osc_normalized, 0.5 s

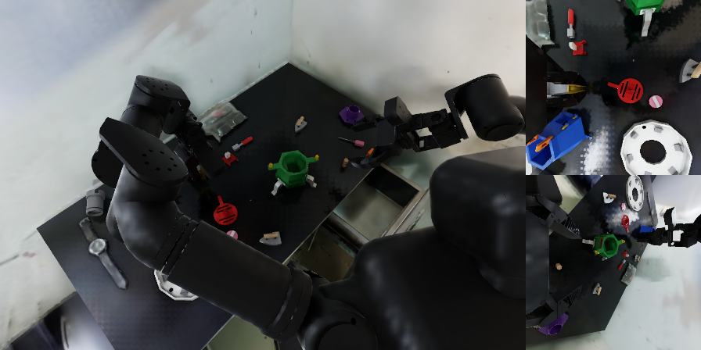R 421 -16 148, 44 63 -64, 88 -42 20, 94. L 466 397 54, 0 -1 -100, -45 89 -1, 9. Camera -29 326 767, 54 -12 -83, -21 -98 1

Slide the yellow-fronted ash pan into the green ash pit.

[-0.206, -0.031, -0.288, -0.288, -0.195, 0.006, -1.00, -0.354, -0.197, 0.030, -0.002, 0.004, -0.166, 1.00]
